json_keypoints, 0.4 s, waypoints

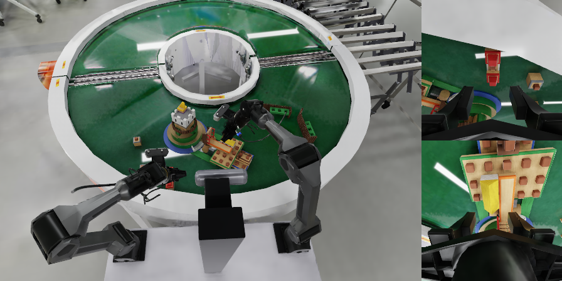R 409 -85 113, 19 28 -94, -81 59 1, 53. L 210 166 123, 41 -1 -91, -4 100 -3, 50. Camera -181 28 920, 57 -4 -82, -5 -100 1
{"right": {"points": [385.3, -118.7, 225.2, 438.0, -106.1, 112.1, 379.2, -63.4, 112.9]}, "left": {"points": [161.7, 167.2, 232.7, 209.1, 201.0, 122.0, 211.9, 130.6, 124.1]}}

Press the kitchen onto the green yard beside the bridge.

{"right": {"points": [386.7, -118.4, 221.3, 440.1, -107.4, 108.4, 381.2, -64.5, 108.2]}, "left": {"points": [162.3, 167.2, 233.3, 208.9, 201.1, 122.2, 211.9, 130.4, 124.5]}}
